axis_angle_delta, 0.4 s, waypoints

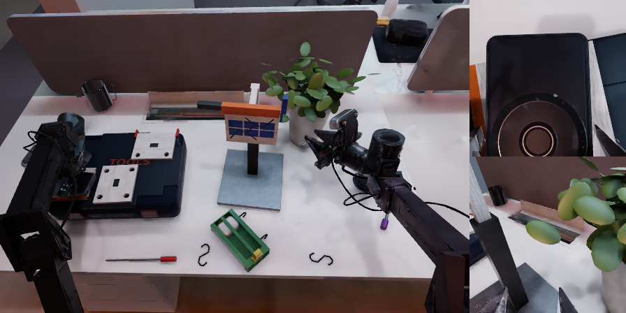R 527 -160 229, 69 70 -16, 69 -71 -13, 33. L 446 512 115, 4 49 -87, 100 -9 -1, 70. Camera 4 -4 815, 61 6 -79, 5 -100 -3

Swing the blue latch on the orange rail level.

right position: -3.2 2.4 10.8; rotation: 0.15 -0.28 0.95 29.1; gripper: 3.2
left position: 0.0 0.0 0.0; gripper: 2.9
